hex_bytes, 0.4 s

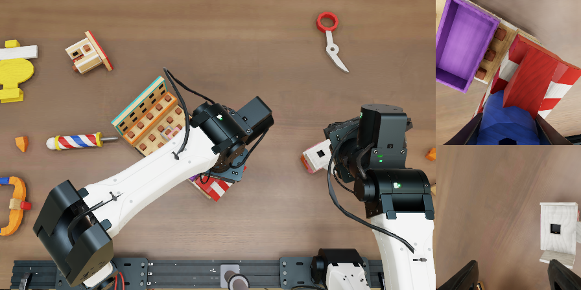R 245 692 227, 0 82 57, 37 53 -76, 55. L 6 762 182, -1 100 1, 97 1 -26, 36. Camera 896, 1 96 29, 100 -1 0

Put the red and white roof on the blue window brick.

8008008008008008006C080E80A8007FD8037F8C6F
